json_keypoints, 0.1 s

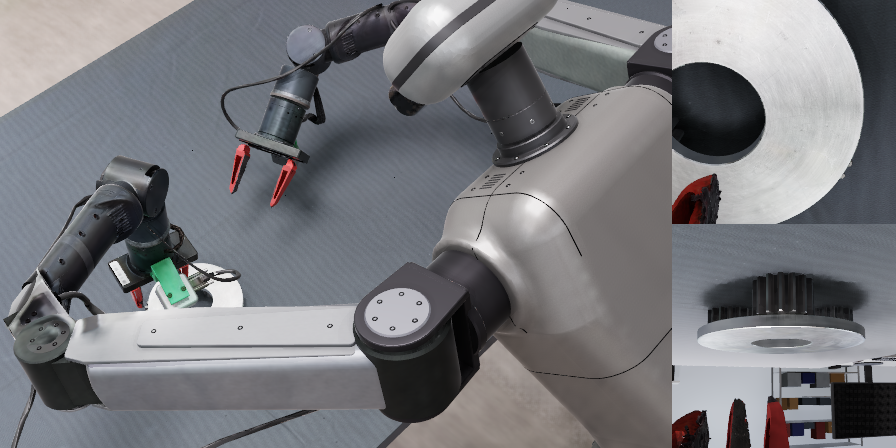R 477 11 97, -26 78 -57, -95 -31 1, 59. L 441 226 96, 2 -1 -100, 24 97 -1, 59. Camera -291 652 1247, 43 -46 -78, -73 -68 0
{"right": {"points": [508.2, -82.7, 165.6, 514.6, 23.1, 96.9, 439.6, -1.5, 97.4]}, "left": {"points": [438.6, 227.5, 215.9, 451.1, 264.6, 95.7, 431.9, 187.6, 96.2]}}

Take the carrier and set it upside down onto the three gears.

{"done": true}
